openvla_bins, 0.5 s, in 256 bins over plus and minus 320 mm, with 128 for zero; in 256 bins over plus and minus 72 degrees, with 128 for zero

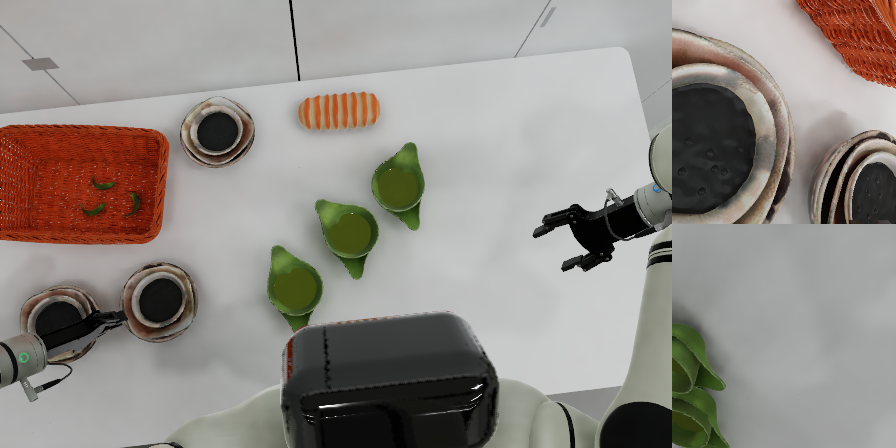R 317 33 868, -58 38 72, 67 73 15, 59. L -338 148 931, 50 -17 85, 65 -56 -51, 11. Camera 1032, 0 -21 -98

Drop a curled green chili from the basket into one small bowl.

128 128 128 128 128 128 255 112 92 112 133 106 185 128
